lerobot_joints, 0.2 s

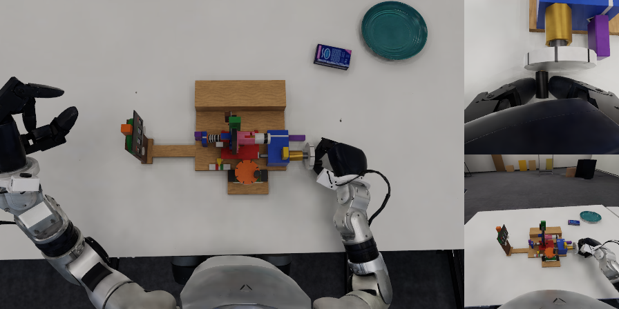R joints 0 -42 18 -11 -32 31 20, 313 -181 25, 7 50 -86, 100 3 9, 12, tips -19 71 117, -18 99 118, -53 46 56. L joints -19 51 30 -3 -11 10 -17, 317 262 391, 59 -79 -15, 46 18 87, 25, tips 7 67 123, 13 107 122, 51 52 62. Camera 147 23 832, 22 1 -98, 3 -100 0
{"right_j1.pos": 0.2, "right_j2.pos": -41.8, "right_j3.pos": 18.3, "right_j4.pos": -10.8, "right_j5.pos": -32.3, "right_j6.pos": 31.5, "right_j7.pos": 20.1, "right_grip.pos": 13, "right_thumb_x.pos": -18.5, "right_thumb_y.pos": 70.9, "right_thumb_z.pos": 117.4, "right_index_x.pos": -18.5, "right_index_y.pos": 99.2, "right_index_z.pos": 117.6, "right_middle_x.pos": -52.6, "right_middle_y.pos": 46.4, "right_middle_z.pos": 55.8, "left_j1.pos": -19.2, "left_j2.pos": 50.6, "left_j3.pos": 29.6, "left_j4.pos": -3.3, "left_j5.pos": -11.2, "left_j6.pos": 9.7, "left_j7.pos": -16.6, "left_grip.pos": 26, "left_thumb_x.pos": 7.3, "left_thumb_y.pos": 66.9, "left_thumb_z.pos": 123.5, "left_index_x.pos": 12.7, "left_index_y.pos": 107.1, "left_index_z.pos": 121.6, "left_middle_x.pos": 50.8, "left_middle_y.pos": 52.1, "left_middle_z.pos": 61.7}

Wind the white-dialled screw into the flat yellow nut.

{"right_j1.pos": 2.2, "right_j2.pos": -43.6, "right_j3.pos": 16.6, "right_j4.pos": -17.0, "right_j5.pos": -32.1, "right_j6.pos": 34.2, "right_j7.pos": 22.7, "right_grip.pos": 0, "right_thumb_x.pos": -18.6, "right_thumb_y.pos": 70.8, "right_thumb_z.pos": 117.4, "right_index_x.pos": -18.6, "right_index_y.pos": 99.4, "right_index_z.pos": 117.7, "right_middle_x.pos": -52.6, "right_middle_y.pos": 46.4, "right_middle_z.pos": 55.7, "left_j1.pos": -19.2, "left_j2.pos": 50.6, "left_j3.pos": 29.6, "left_j4.pos": -3.3, "left_j5.pos": -11.2, "left_j6.pos": 9.7, "left_j7.pos": -16.6, "left_grip.pos": 32, "left_thumb_x.pos": 7.3, "left_thumb_y.pos": 67.1, "left_thumb_z.pos": 123.4, "left_index_x.pos": 12.5, "left_index_y.pos": 106.2, "left_index_z.pos": 121.4, "left_middle_x.pos": 50.8, "left_middle_y.pos": 52.1, "left_middle_z.pos": 61.7}
